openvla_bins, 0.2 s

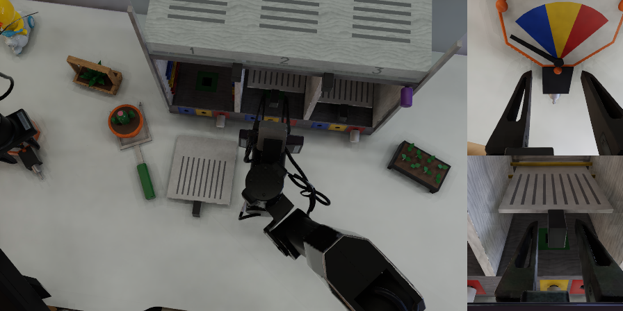R 71 -92 807, 12 -95 29, 99 12 -3, 33. L -391 -7 853, 6 33 94, 83 -54 14, 45. Camera 855, 0 -26 -97

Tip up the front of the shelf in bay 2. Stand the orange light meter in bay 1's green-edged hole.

128 128 129 127 127 128 0 127 128 134 128 128 128 111
